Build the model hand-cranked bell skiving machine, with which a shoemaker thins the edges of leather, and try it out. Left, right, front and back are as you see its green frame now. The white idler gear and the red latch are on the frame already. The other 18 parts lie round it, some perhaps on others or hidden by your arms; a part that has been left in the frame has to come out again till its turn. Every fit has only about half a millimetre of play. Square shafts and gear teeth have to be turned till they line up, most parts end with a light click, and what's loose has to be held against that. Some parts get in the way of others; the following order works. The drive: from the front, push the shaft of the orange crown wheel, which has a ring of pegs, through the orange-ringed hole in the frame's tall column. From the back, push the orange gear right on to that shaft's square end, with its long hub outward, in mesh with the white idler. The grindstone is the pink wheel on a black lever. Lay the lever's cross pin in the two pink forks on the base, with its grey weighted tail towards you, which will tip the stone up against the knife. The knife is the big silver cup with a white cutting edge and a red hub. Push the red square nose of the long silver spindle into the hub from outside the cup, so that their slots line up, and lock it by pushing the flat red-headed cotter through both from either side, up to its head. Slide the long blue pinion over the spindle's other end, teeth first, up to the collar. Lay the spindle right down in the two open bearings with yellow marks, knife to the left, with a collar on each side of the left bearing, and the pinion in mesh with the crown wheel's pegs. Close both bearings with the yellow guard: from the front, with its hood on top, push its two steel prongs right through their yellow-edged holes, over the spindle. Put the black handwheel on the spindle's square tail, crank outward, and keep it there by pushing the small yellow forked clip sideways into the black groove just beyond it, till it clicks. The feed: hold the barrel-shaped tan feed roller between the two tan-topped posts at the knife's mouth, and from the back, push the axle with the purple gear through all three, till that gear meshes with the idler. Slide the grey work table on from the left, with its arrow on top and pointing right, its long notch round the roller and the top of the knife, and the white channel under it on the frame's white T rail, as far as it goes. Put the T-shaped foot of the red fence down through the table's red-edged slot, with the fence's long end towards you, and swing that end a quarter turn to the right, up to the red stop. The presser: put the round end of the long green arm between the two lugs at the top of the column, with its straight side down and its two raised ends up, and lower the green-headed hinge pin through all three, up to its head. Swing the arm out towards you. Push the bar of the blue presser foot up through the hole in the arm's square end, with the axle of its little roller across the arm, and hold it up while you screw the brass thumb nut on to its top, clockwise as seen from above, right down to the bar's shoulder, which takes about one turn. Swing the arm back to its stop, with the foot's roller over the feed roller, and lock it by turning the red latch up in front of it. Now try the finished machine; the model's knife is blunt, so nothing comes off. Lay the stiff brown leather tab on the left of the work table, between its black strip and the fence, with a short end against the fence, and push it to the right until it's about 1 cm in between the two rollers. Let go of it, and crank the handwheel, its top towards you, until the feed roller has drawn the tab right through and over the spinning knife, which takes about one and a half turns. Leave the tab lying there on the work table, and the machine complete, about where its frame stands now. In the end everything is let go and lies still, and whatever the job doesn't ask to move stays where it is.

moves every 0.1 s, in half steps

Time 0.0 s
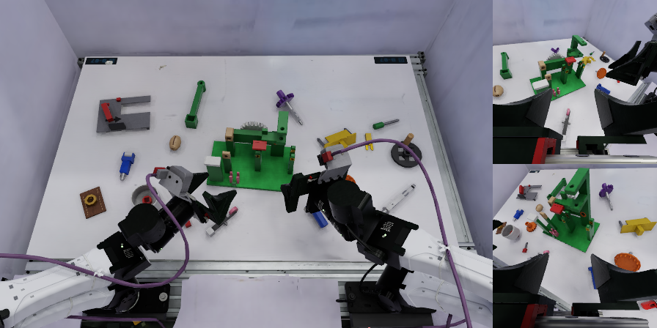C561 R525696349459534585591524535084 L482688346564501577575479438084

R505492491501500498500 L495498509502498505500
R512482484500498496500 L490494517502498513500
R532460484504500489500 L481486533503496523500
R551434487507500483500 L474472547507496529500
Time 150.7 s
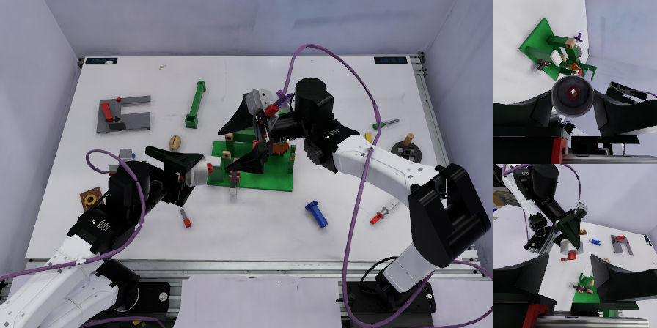C561 R482668353402504480480494598083 L467687355538543582522410537072

L530434501527514481490
L530436501525512484490
L526438503522512485490
L525440505521510487490
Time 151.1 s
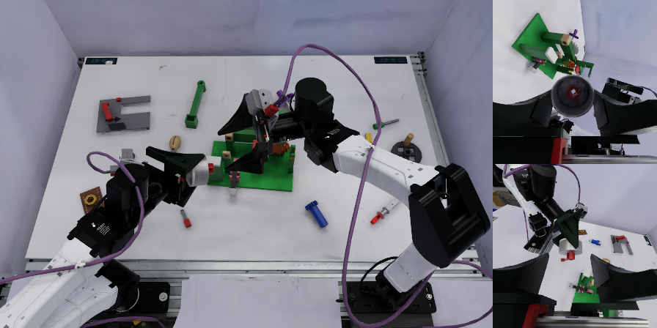C561 R482668353402504480480494598083 L468686354541539582521408533072

L522444506520508488490
L520446505519508490490
L518446505518508489490
L519448504518506489490
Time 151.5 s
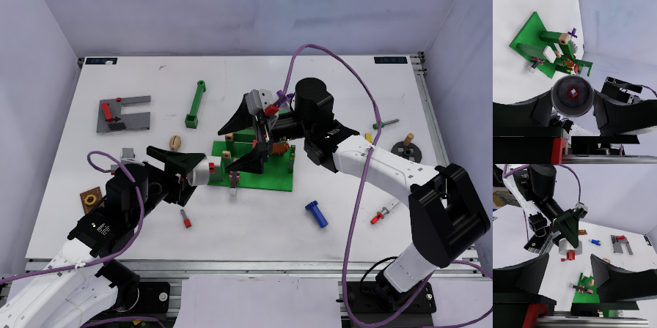C561 R482668353402504480480494598083 L469685354543538582520407532072

L518450505518506489490
L513454505515504490490
L509462505511502492490
L505474503507502495490
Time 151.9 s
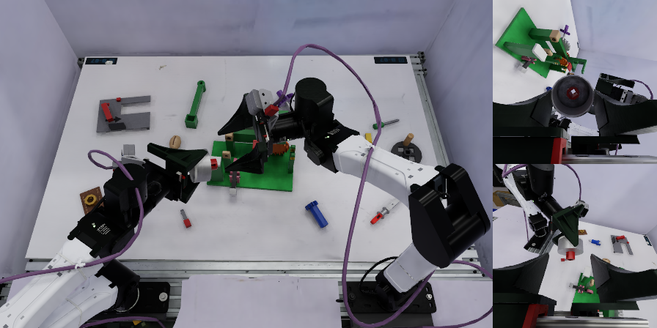C561 R482668353402504480480494598083 L470681355546532583518405527072

L503480502
L502486501
L499488502
L499494502
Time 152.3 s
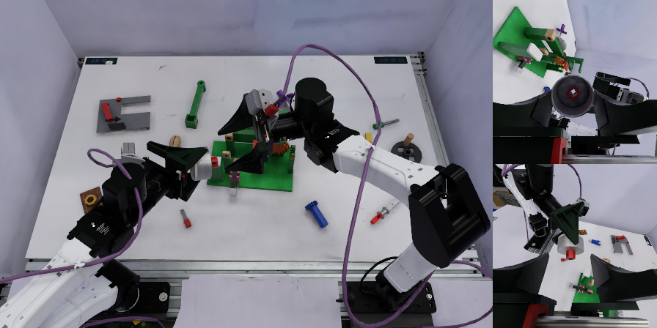C561 R482668353402504480480494598083 L471679355547530583517405525072

hold
hold
L497504501
L498504499
L500504500
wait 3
R494514499501500498500
R486528497
R484530496
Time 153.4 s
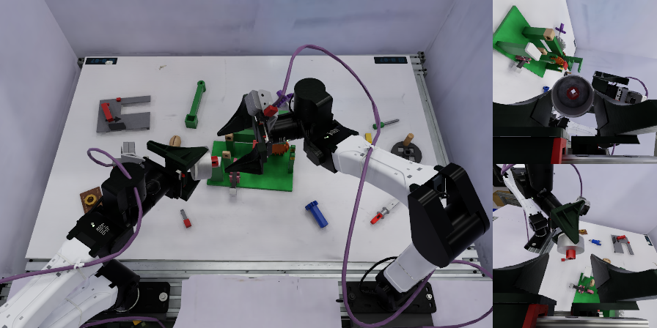C561 R482669352402505480479495598083 L471678355547529583517404524072

R486530497502500497500
R493520501
R498514503
R498514503
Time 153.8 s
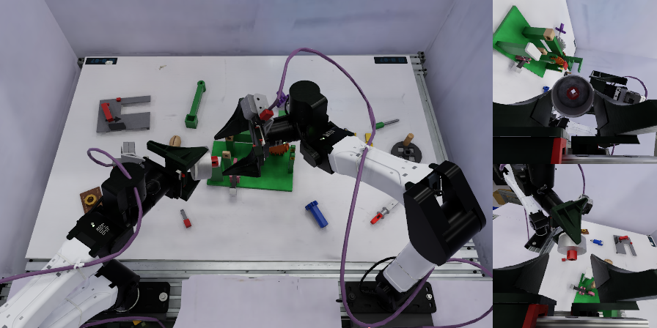C561 R481670352403505478478494597083 L471678355547529583517404524072

R498514503
R490516501504504500500
R484516500506504501500
R469520494513504505500
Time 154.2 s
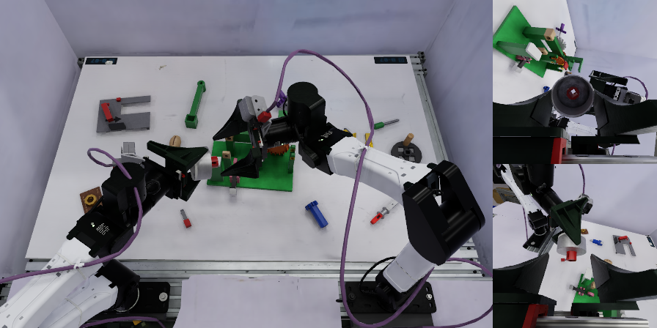C561 R479671351402506479478492597083 L471679355547530583517405525072

R458520493520504509500
R467514498518506508500
R469510503516506509500
R473506508514506508500
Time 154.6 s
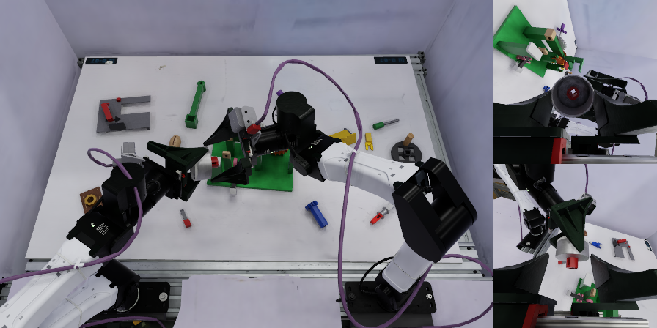C561 R474674350402505479479486597083 L471679355547530583517405525072

R478506506512504507500
R477510503509504505500
R481504505506504506500
R481502505506504506500
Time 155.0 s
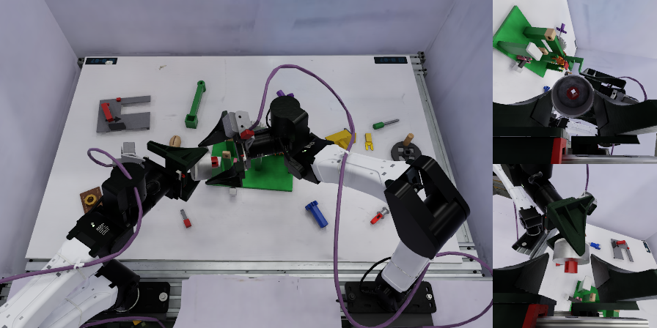C561 R471676350402505480479484597083 L471679355547530583517405525072

R484502505504504505500
R484500505504504505500
R482498504504504505500
R481498505504502505500
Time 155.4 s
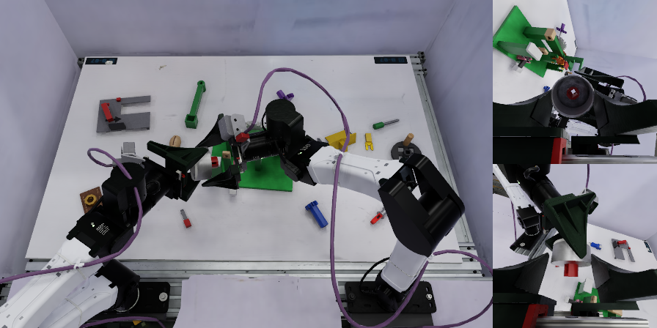C561 R469678349402506480480485597083 L471679355547530583517405525072

R485496506504502505500
R489490508505502507500
R492482507505502507500
R494478506507502508500
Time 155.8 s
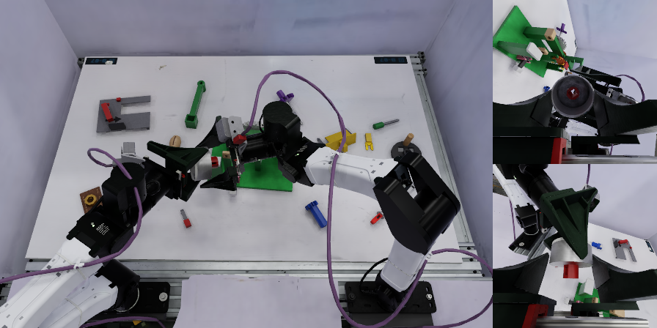C561 R468680349402506480480485597083 L471679355547530583517405525072

R494480506505502507500
R494480506506502506500
R495482504504502505460
R496486503503502504460
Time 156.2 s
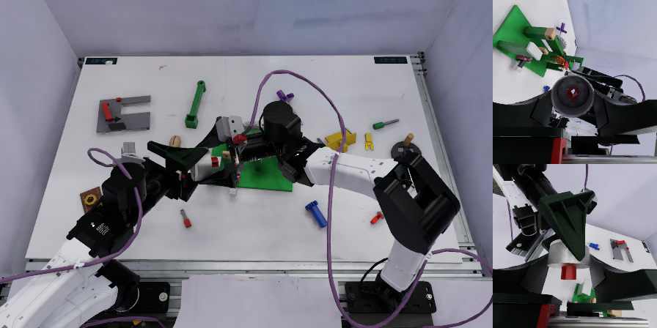C561 R468679350402505482481483597073 L471679355547530583517405525072

R496488503503502504460
R498488499503498504460
R498488499503498504460
R498490499501498503460
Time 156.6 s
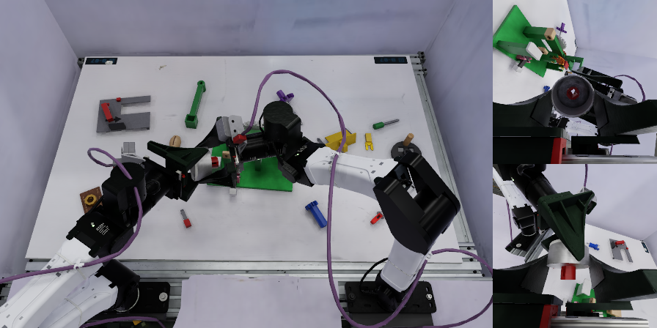C561 R468679350402505482481483597072 L471679355547530583517405525072

R498490499
R498490499
R498490499
R498492499
R498494499
hold
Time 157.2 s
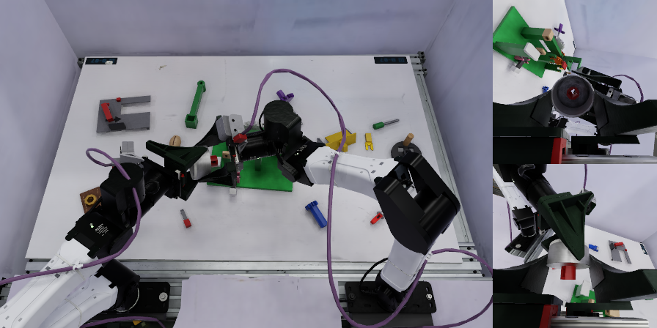C561 R467678350402504481481482596072 L471677355547528583516404523072

hold
L498506499
L498506499
L498506499
L501506498
L501506498
L501506498
L498506499
L498506499
L498506499
L501506498
L500506500
L500506500
L498506499
L500506500
L500506500
L500506500
L500506500
L501506498
L500504500
L500502500
L499500502
L500500500500500500490
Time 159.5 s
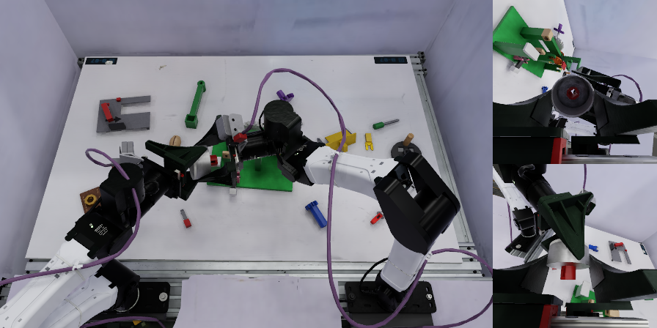C561 R467677350402503481481482596072 L471677355547528584516404523072

L502500501500500500514
L502500501500500500512
L500500500500500500512
R503502504
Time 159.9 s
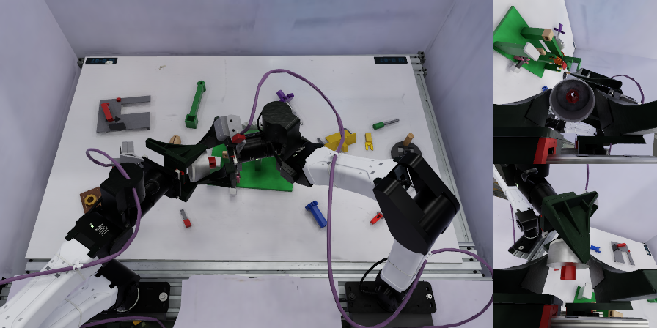C561 R466677349402503480480484597072 L471677355547528584516404524083

R506504510
R508504511
R504502509
R503502506
R503502506
R503502506 L497494501
R503502506 L493490501503500499500
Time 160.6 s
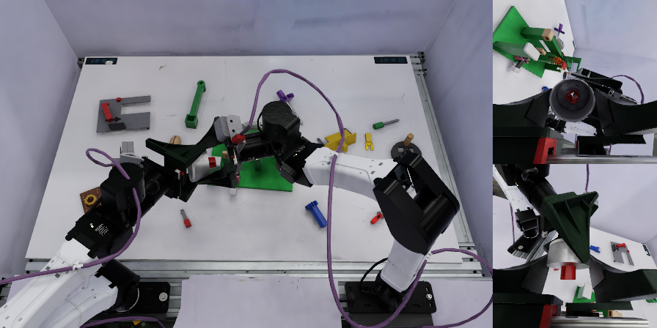C561 R467677349402503480480483596072 L471677355547528584516404524083

R503502504 L493488501
L493486501
L497492501
L499492497
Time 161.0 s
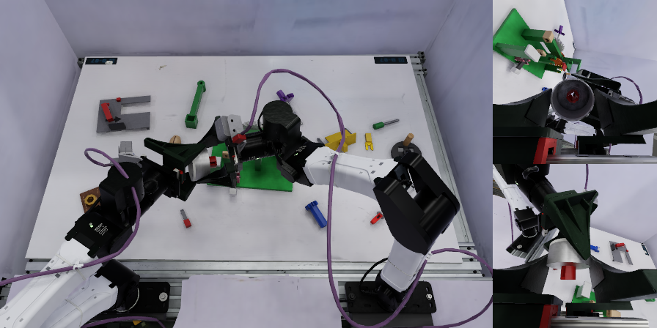C561 R467677349402503481480482596072 L470677355546529584516404524083

L499492497
L499492497
L485490494
L470490488
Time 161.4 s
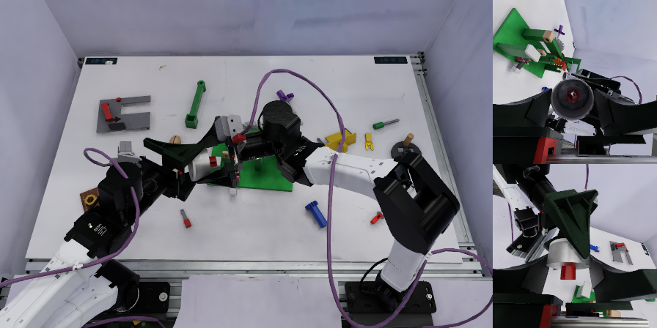C561 R467677349402504481480482596072 L469677355546528584515404524083

L452486483
L446488474
R500498500 L443490475493508508500
R500494500 L444490478488510514500
